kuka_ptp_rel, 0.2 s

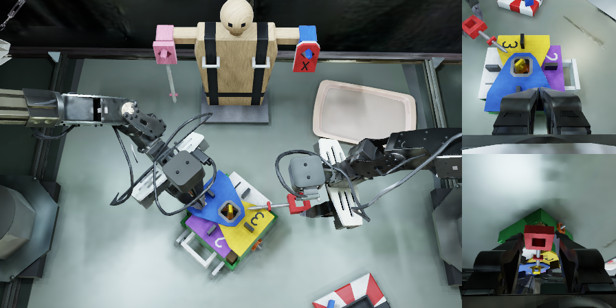R joints -14 -7 43 26 26 -43, 41 -103 93, -9 50 -86, -99 -17 0, 36. L joints 24 2 37 -58 46 105, 32 84 102, -45 -52 -73, -75 66 0, 0. Camera -176 27 808, 40 0 -92, 2 -100 0

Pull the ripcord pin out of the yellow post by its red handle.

R: PTP_REL {A1 -0.68, A2 -1.37, A3 0.92, A4 0.17, A5 0.65, A6 -0.64}
R: GRIP(0.0)
L: PTP_REL {A1 0.00, A2 0.10, A3 0.06, A4 -0.13, A5 -0.09, A6 0.19}
